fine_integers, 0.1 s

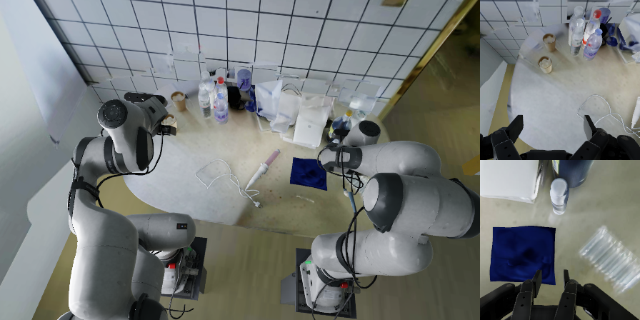R 416 -346 125, 11 -1 -99, -5 -100 1, 37. L 342 365 385, 47 2 -88, 1 -100 -2, 89. Camera -188 41 1216, 48 3 -88, 10 -99 2
41622,-34585,12482,31260,-737,1800,3747,34176,36459,38529,-30296,-55,-7561,8901

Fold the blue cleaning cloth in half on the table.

41720,-34472,10266,31330,-899,1245,3765,34176,36459,38529,-30296,-55,-7561,8901
